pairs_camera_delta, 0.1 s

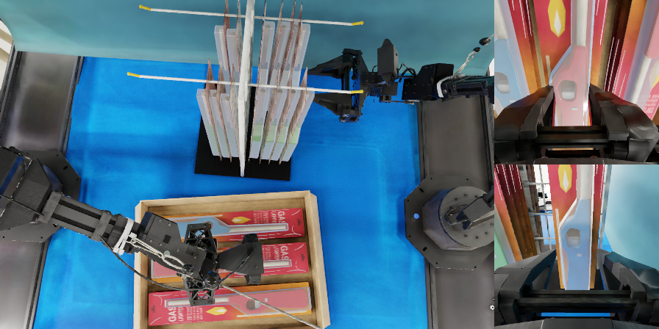R 140 -171 847, -100 -7 6, 8 -96 27, 50. L -89 211 839, 1 27 96, 8 96 -27, 36. Camera 916, 1 -27 -96

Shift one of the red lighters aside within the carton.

R: position x=+4 y=+2 z=-4 rotation rx=+0.3 ry=-0.1 rz=+0.2 grip=+1 | L: position x=-1 y=+6 z=+12 rotation rx=-0.1 ry=+0.2 rz=+0.2 grip=-36
